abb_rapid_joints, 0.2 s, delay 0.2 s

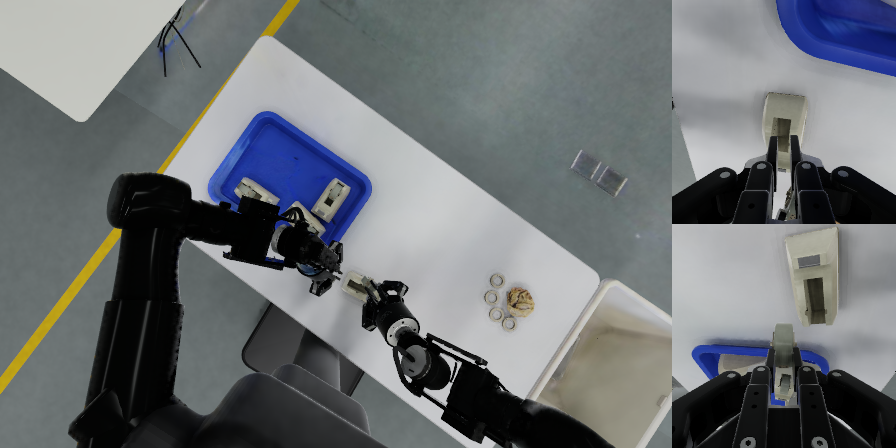R joints 81 -3 -42 96 84 -8 21, 253 7 138, 18 45 -88, -98 9 -15, 18. L joints -65 24 19 -90 116 -23 -13, 230 95 114, -7 -41 -91, 97 17 -15, 12. Camera 306 148 1003, 3 2 -100, 56 -83 0
T_ROB_R: MoveAbsJ [81.0,-2.9,-42.0,95.5,84.2,-8.3,21.5], vmax, fine, tool0;
T_ROB_R: g_MoveTo 18.0;
T_ROB_L: MoveAbsJ [-64.6,24.4,19.4,-90.0,115.7,-23.3,-12.8], vmax, fine, tool0;
T_ROB_L: g_MoveTo 12.0;

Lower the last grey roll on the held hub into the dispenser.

T_ROB_R: MoveAbsJ [79.4,-1.7,-41.6,95.5,77.5,-12.0,20.5], vmax, fine, tool0;
T_ROB_R: g_MoveTo 0.0;
T_ROB_L: MoveAbsJ [-66.6,21.3,20.1,-87.6,115.2,-26.7,-15.8], vmax, fine, tool0;
T_ROB_L: g_MoveTo 11.2;
